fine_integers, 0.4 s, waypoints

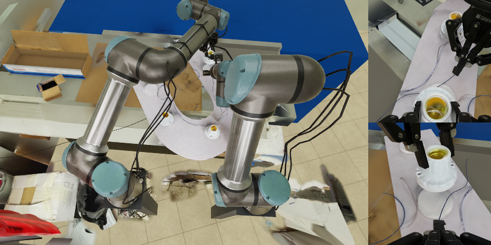R 622 -99 62, 60 9 -79, 14 -99 0, 1. L 720 -81 112, -33 -29 -90, -67 74 1, 43. Camera -144 39 942, 46 0 -89, 5 -100 2
62210,-9891,6241,-29223,-2081,-9964,90,71964,-8131,11190,9781,-25218,2201,4315

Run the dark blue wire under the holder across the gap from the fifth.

62740,-8019,5956,-29546,-809,-10082,0,72046,-8008,11219,9675,-25249,2204,357
